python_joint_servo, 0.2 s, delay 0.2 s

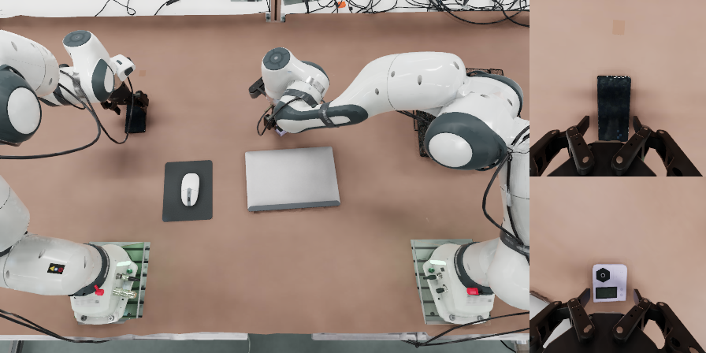R joints 34 50 17 -84 -26 128 21, 502 -26 33, 6 -9 -99, 64 -76 11, 88. L joints -9 25 8 -128 -7 151 -1, 540 516 33, -2 0 -100, 6 -100 0, 88. Camera -48 35 1022, 32 1 -95, -1 -100 -1
right.servo_j([0.600, 0.865, 0.291, -1.462, -0.446, 2.235, 0.371])
right.gripper.move(0.088)
left.servo_j([-0.162, 0.444, 0.142, -2.228, -0.127, 2.635, -0.021])
left.gripper.move(0.088)

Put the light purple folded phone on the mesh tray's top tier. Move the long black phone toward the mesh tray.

right.servo_j([0.612, 0.921, 0.280, -1.424, -0.457, 2.270, 0.377])
left.servo_j([-0.158, 0.519, 0.127, -2.200, -0.146, 2.699, -0.013])
